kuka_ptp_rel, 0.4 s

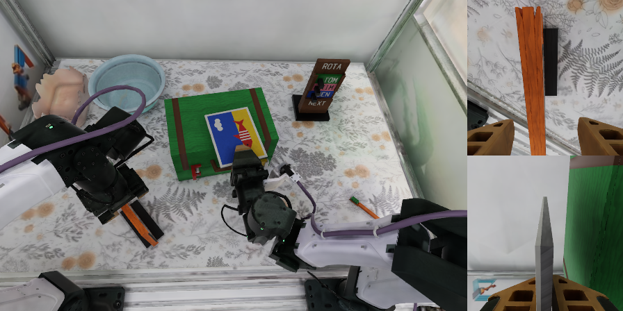R joints 62 90 26 65 53 90, 284 -53 196, 99 17 0, 0 1 -100, 5. L joints -32 76 66 -77 -1 -72, 185 189 152, 2 -1 -100, 64 -77 2, 46. Camera -5 1 702, 48 -7 -88, -4 -100 6

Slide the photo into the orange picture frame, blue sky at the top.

R: GRIP(0.0)
L: PTP_REL {A1 -0.32, A2 -0.09, A3 -2.73, A4 1.06, A5 0.05, A6 -0.74}
L: GRIP(45.9)
